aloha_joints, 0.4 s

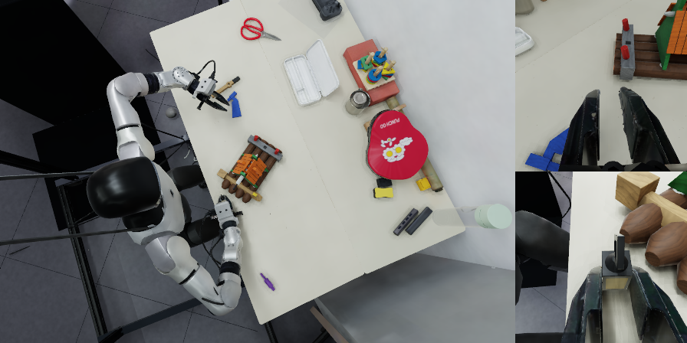R joints -44 -68 92 -17 37 -15 14, 159 -30 13, 5 87 -49, 100 -6 0, 18. L joints -19 97 -53 10 -84 -28 -50, 286 252 122, 60 -70 -37, -76 -65 0, 16. Camera 240 -160 1040, 7 17 -98, 93 -37 0
[-0.333, 1.700, -0.930, 0.180, -1.461, -0.496, -0.881, 0.20, -0.774, -1.181, 1.598, -0.303, 0.642, -0.266, 0.238, 0.22]

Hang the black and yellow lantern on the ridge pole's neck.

[-0.333, 1.700, -0.930, 0.180, -1.461, -0.496, -0.881, 0.21, -0.790, -1.211, 1.593, -0.350, 0.656, -0.244, 0.240, 0.06]
